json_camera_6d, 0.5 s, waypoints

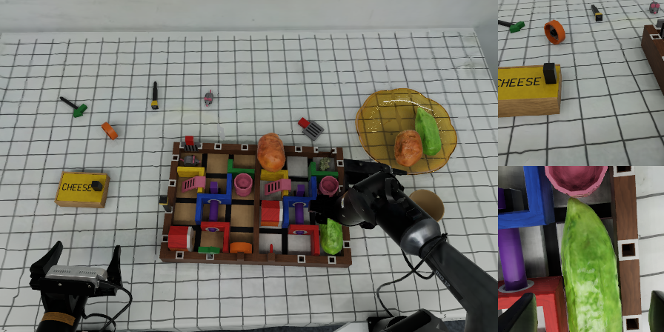R 181 99 787, -3 25 97, 99 12 0, 62. L -303 160 728, 4 -69 72, 100 9 4, 102. Camera 866, 2 -42 -91
{"right": {"position": [0.181, 0.099, 0.787], "rotation": [0.115, -0.960, 0.255, 0.993, 0.118, -0.005], "gripper": 0.062}, "left": {"position": [-0.303, 0.160, 0.728], "rotation": [0.089, -0.719, -0.690, 0.995, 0.090, 0.035], "gripper": 0.102}}

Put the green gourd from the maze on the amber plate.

{"right": {"position": [0.178, 0.111, 0.838], "rotation": [0.108, -0.957, 0.268, 0.994, 0.109, -0.012], "gripper": 0.061}, "left": {"position": [-0.303, 0.160, 0.728], "rotation": [0.089, -0.719, -0.690, 0.995, 0.090, 0.035], "gripper": 0.102}}
